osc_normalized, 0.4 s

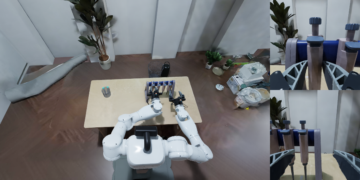R 550 -307 230, 99 9 -6, 9 -100 -1, 78. L 622 -102 218, 99 10 -9, 10 -100 0, 26. Camera -183 43 1381, 55 2 -83, 2 -100 -1

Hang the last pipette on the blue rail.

[0.000, 0.000, 0.000, 0.000, 0.000, 0.000, -1.00, 0.000, 0.002, -0.006, -0.008, -0.007, 0.000, 0.03]
